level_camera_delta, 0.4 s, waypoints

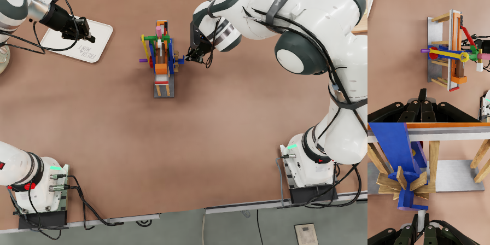R 12 1037 674, -58 81 0, -1 -1 100, 13. L -336 801 599, 57 82 1, 82 -57 1, 0. Camera 1088, -1 94 33, 100 1 0

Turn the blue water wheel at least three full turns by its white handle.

R498518485500498499487
